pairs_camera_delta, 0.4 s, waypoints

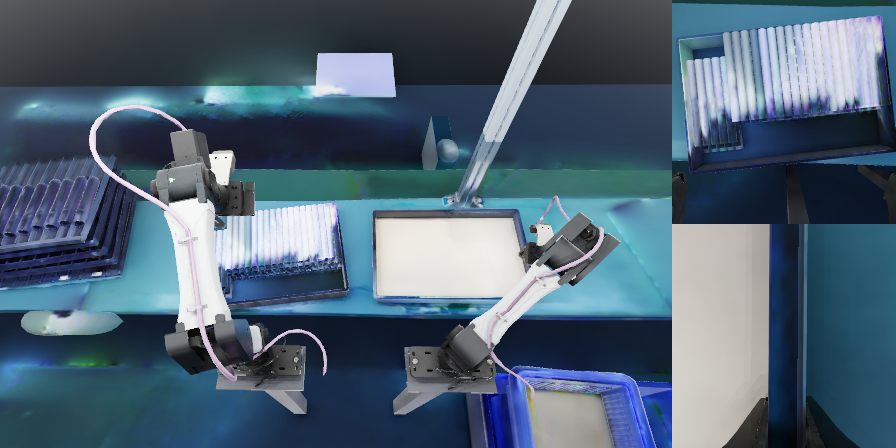R 592 96 1195, -16 8 98, 98 11 15, 13. L -232 -46 822, 2 5 100, 100 -2 -2, 90. Camera 1155, -2 -51 -86

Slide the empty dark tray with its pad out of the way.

R: position x=-21 y=-18 z=-37 rotation rx=-0.5 ry=-10.5 rz=+4.5 grip=-13
